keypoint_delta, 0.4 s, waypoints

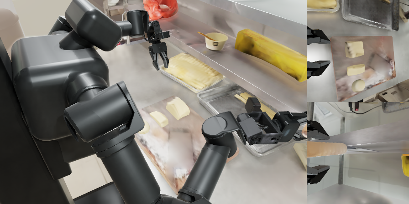R 489 491 488, 99 8 11, 8 -100 3, 59. L 46 596 1028, 23 85 -47, -90 0 -44, 41. Camera 818, 0 63 78, 100 0 0

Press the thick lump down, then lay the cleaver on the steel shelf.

R450499494499506501501498503 L500500501504499500496500496
